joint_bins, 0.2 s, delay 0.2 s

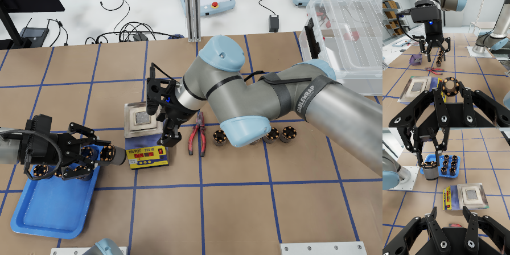R joints 114 -79 101 -121 -59 -68, 427 104 235, -9 53 -84, 100 8 -6, 72. L joints -55 -70 -124 -109 47 133, 358 239 264, 7 -79 -61, -100 -9 0, 49. Camera 179 -8 793, 41 4 -91, -3 -100 -6

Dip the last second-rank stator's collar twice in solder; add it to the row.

136 128 124 127 125 135 211 128 128 128 128 128 128 28
